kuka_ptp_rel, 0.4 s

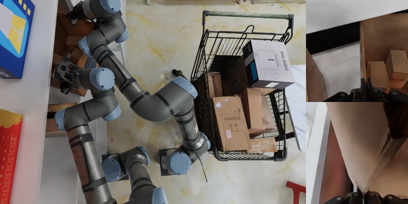R joints -56 -127 -52 -41 117 -200, 747 313 1091, 32 76 -57, -92 39 1, 5. L joints -73 -67 -114 -51 126 -37, 413 332 1091, 30 71 -64, 92 -40 -1, 5. Camera 74 3 1863, 26 -7 -96, -9 -99 5

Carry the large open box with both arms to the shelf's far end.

R: PTP_REL {A1 0.33, A2 -2.74, A3 4.22, A4 -1.94, A5 1.82, A6 -1.42}
R: GRIP(0.0)
L: PTP_REL {A1 -0.13, A2 -1.10, A3 0.91, A4 -1.47, A5 1.15, A6 -2.67}
L: GRIP(0.0)
